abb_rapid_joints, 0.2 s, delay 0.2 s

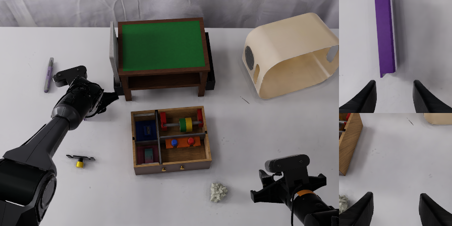R joints 6 60 -23 6 14 -6, 259 -230 138, 68 18 -71, 25 -97 -1, 50. L joints -17 116 -83 19 49 -49, 448 238 79, 31 20 -93, 39 -92 -7, 39. Camera -9 8 972, 45 1 -89, 2 -100 0
T_ROB_R: MoveAbsJ [5.5,59.9,-22.5,6.3,14.1,-6.2], vmax, fine, tool0;
T_ROB_R: g_MoveTo 49.6;
T_ROB_L: MoveAbsJ [-17.1,115.7,-83.4,19.2,48.6,-48.6], vmax, fine, tool0;
T_ROB_L: g_MoveTo 38.7;

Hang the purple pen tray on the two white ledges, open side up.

T_ROB_R: g_MoveTo 50.3;
T_ROB_L: MoveAbsJ [-15.8,116.6,-84.8,20.0,49.1,-51.9], vmax, fine, tool0;
T_ROB_L: g_MoveTo 40.0;
